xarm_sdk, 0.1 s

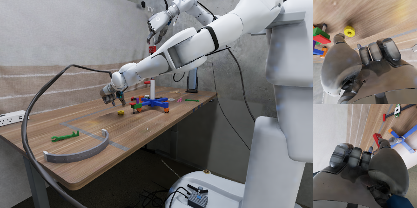R 559 21 408, 61 -33 -72, -47 -88 0, 30, tips -50 -142 234, -47 -179 233, -20 -142 134, 1 -143 131, 21 -149 123. L 658 230 60, 4 -26 -97, 99 11 1, 54, tips -71 134 220, -71 200 221, -32 149 122, -11 151 120, 9 157 112. Camera -16 916 329, 50 -82 -27, -85 -52 0
right.set_servo_cartesian([559.2, 21.4, 407.8, -179.6, -43.9, -28.6])
right.set_gripper_position(264)
right.move_thumb(-49.9, -142.2, 233.5)
right.move_index(-46.5, -178.8, 233.3)
right.move_middle(-19.9, -142.3, 134.2)
right.move_ring(1.1, -142.9, 130.8)
right.move_little(20.9, -148.7, 123.5)
left.set_servo_cartesian([657.6, 230.4, 59.7, 179.5, 15.1, 96.3])
left.set_gripper_position(482)
left.move_thumb(-71.1, 134.1, 220.3)
left.move_index(-70.8, 199.9, 220.9)
left.move_middle(-31.6, 148.8, 122.2)
left.move_ring(-10.7, 150.6, 119.7)
left.move_little(9.0, 156.5, 112.4)

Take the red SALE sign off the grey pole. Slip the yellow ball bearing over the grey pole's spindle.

right.set_servo_cartesian([565.1, 17.6, 390.3, -181.7, -44.2, -28.8])
right.set_gripper_position(289)
right.move_thumb(-49.8, -142.5, 233.5)
right.move_index(-46.4, -178.4, 233.2)
left.set_servo_cartesian([656.4, 223.2, 39.5, 180.3, 15.6, 96.2])
left.set_gripper_position(499)
left.move_thumb(-71.1, 134.3, 220.3)
left.move_index(-70.7, 199.5, 220.9)
